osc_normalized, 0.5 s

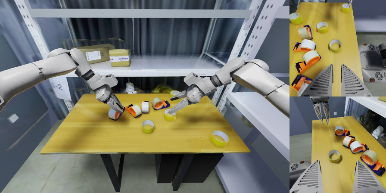R 570 -122 221, 19 67 -72, 96 -27 1, 109. L 560 170 196, 2 -50 -87, -100 -3 0, 24. Base. Camera 51 29 648, 82 0 -58, 1 -100 0

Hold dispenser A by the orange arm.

[0.000, 0.000, 0.000, 0.000, 0.000, 0.000, -0.80, 0.000, 0.000, 0.000, 0.000, 0.000, 0.000, 0.59, 0.160, 0.021, 0.000]
